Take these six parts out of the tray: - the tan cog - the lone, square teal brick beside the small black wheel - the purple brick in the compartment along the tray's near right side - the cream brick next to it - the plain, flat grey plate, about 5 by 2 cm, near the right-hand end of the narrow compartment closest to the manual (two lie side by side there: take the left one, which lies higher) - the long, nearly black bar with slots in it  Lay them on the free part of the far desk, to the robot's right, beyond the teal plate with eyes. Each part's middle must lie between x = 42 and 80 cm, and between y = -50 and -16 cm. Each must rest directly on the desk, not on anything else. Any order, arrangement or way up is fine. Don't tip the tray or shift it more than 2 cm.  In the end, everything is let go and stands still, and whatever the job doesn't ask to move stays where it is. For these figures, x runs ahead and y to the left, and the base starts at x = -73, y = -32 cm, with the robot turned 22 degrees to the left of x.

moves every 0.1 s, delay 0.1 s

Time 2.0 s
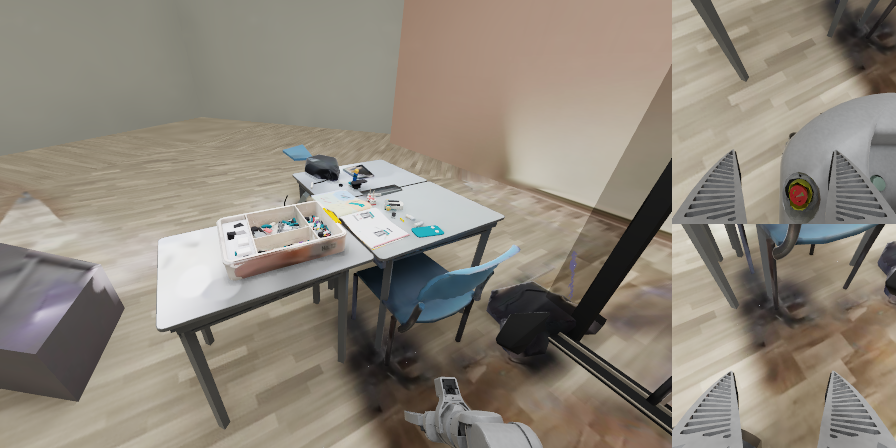C531 R565718346501587549600500497119e552613229 L440705291501594534600500498119e431594189 E500530

hold
R497496506501499500500e500500502
R486487521504497501500e501501506
R470472544509493502500e501501514
R455455566514490504500e502502521
R442437582517486504500e503502529
R427419591521483504500e504501536
R414400593524480504500e505499541
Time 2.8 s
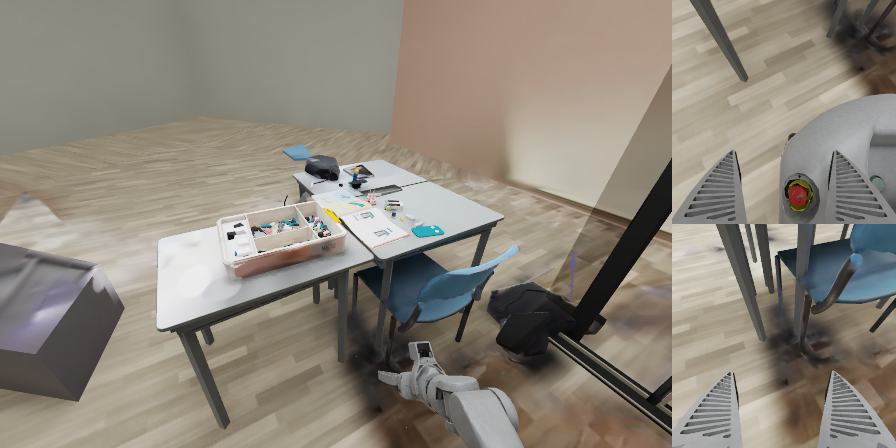C531 R544698373487575564599504515119e552613237 L440705291501594535600499498119e431594189 E500530

R447434557516487502500e504499527
R441423552517485502500e505497530
R409396554523477501500e506494540
R435417542518484501500e505495531
R434413531519483500500e506492535
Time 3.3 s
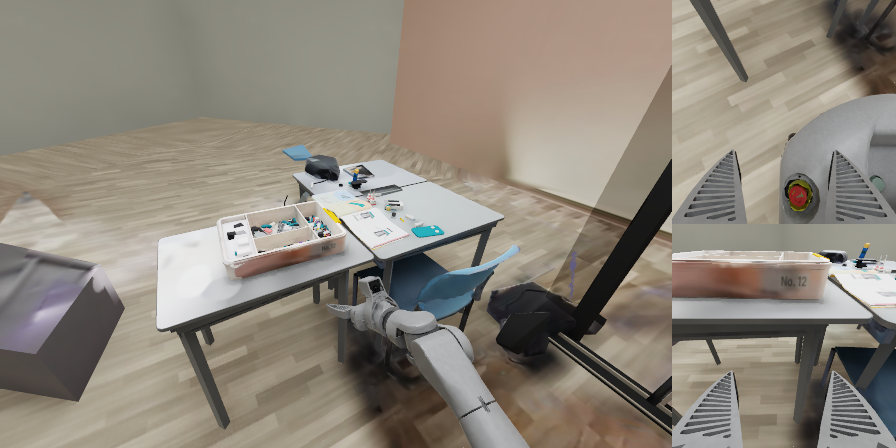C531 R505657403461550577589498546119e555612254 L440705291501594535600499498119e431594189 E500530

R401390519524474498500e509488545
R430414514519481499500e506490535
R435417502519480497500e508486537
R407408478524471493500e512479547
R396397461530464490500e515470557
